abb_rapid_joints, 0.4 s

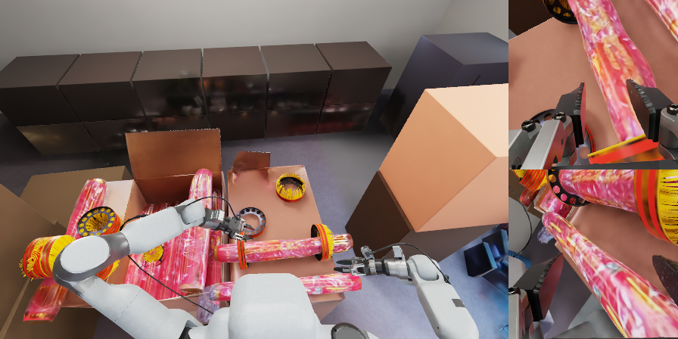R joints -152 19 104 101 72 -36 -77, 285 -316 894, 16 88 -44, 58 -45 -68, 78. L joints 104 43 -62 -111 -72 -8 39, 408 32 934, 5 -73 -68, -96 16 -24, 34. Camera -52 35 1901, 65 -1 -76, -1 -100 1
T_ROB_R: MoveAbsJ [-151.6,19.0,104.2,101.4,71.8,-35.6,-76.7], vmax, fine, tool0;
T_ROB_R: g_MoveTo 77.6;
T_ROB_L: MoveAbsJ [103.6,43.1,-61.8,-111.4,-71.8,-7.7,39.5], vmax, fine, tool0;
T_ROB_L: g_MoveTo 33.7;

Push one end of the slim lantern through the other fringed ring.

T_ROB_R: MoveAbsJ [-150.0,16.3,113.4,113.2,56.3,-34.5,-77.8], vmax, fine, tool0;
T_ROB_R: g_MoveTo 78.2;
T_ROB_L: MoveAbsJ [111.5,45.5,-63.6,-90.7,-72.9,-22.0,60.2], vmax, fine, tool0;
T_ROB_L: g_MoveTo 27.9;
